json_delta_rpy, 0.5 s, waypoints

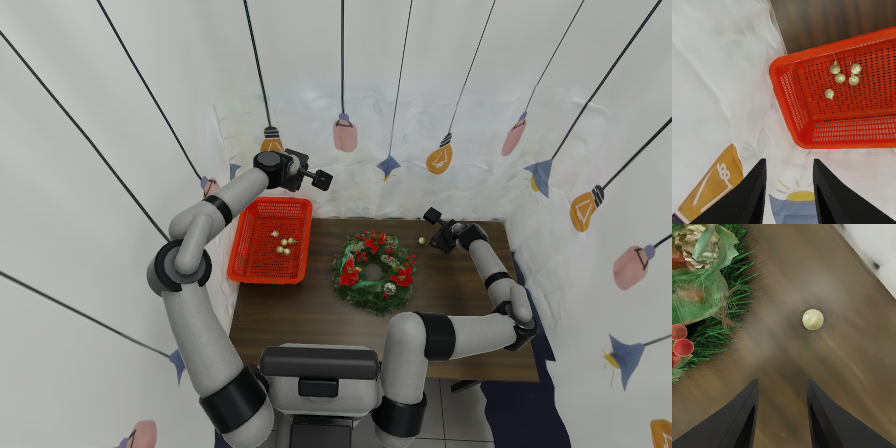R 501 -336 121, 27 32 -91, 77 -64 0, 31. L 519 110 410, 31 -1 -95, -90 31 -30, 29. Camera -106 -37 1244, 51 3 -86, 4 -100 -1

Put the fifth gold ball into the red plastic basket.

{"right": {"position": {"x": 29.3, "y": -2.5, "z": -28.8}, "rotation": {"roll": 1.5, "pitch": -0.1, "yaw": -0.5}, "grip": 0.36}, "left": {"position": {"x": 1.9, "y": 42.8, "z": 41.8}, "rotation": {"roll": -1.6, "pitch": 2.3, "yaw": 6.1}, "grip": 0.38}}
